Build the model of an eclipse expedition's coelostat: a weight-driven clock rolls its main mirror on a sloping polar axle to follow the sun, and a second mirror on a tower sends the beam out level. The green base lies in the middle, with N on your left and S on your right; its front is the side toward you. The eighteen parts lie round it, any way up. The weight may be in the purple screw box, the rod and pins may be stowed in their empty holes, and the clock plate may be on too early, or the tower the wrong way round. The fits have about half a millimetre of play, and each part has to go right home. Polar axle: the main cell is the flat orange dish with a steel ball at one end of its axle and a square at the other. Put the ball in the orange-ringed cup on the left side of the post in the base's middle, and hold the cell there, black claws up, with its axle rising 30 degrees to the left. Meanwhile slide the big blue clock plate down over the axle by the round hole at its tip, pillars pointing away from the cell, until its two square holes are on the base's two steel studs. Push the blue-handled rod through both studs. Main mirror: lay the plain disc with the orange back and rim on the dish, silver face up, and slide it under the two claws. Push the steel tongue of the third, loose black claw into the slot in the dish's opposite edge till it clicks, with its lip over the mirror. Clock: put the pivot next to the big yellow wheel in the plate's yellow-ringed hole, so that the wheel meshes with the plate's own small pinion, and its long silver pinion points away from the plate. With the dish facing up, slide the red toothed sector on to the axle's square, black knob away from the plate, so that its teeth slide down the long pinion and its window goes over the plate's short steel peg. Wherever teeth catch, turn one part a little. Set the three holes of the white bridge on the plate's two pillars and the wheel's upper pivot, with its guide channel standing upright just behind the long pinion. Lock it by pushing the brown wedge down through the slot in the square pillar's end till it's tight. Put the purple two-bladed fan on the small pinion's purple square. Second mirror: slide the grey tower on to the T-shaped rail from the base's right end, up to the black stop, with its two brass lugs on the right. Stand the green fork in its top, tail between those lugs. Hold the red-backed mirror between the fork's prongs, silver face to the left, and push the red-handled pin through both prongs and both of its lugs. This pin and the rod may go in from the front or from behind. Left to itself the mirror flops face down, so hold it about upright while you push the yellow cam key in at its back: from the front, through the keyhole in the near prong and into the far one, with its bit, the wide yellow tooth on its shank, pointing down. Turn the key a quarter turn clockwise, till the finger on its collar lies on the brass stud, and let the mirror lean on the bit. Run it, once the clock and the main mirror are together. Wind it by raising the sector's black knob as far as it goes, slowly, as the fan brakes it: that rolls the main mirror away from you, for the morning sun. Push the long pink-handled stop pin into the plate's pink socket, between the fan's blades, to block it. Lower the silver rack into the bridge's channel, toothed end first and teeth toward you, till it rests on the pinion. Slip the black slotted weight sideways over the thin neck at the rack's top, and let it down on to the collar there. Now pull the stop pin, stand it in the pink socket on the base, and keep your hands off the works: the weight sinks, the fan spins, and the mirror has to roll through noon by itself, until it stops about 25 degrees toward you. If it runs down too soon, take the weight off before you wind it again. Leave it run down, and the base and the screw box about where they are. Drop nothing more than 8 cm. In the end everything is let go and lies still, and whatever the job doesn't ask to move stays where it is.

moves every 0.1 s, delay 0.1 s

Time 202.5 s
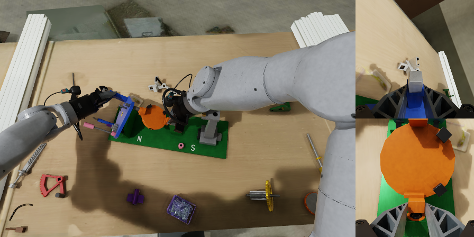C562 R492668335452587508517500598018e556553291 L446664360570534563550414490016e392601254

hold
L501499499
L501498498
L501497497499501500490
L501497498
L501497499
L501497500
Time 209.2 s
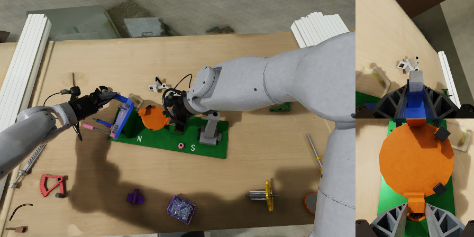C562 R492668334452587508517500599018e556553291 L446663359570534562549414491016e391601253

hold
L502500500
L503501500
L504501500
L504501499
L505502499
L505503499
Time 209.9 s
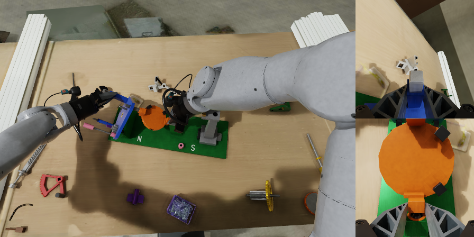C562 R492668334452587508517500599018e556553291 L447663359570533563549413491016e391601253

L506504499
L505504498
L506505498
L507505497
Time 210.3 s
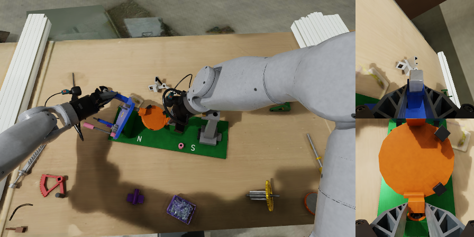C562 R492668334452587508517500599018e556553291 L447663359570533563549413491016e391601253

L500500500500500500490
L500500500
hold
hold
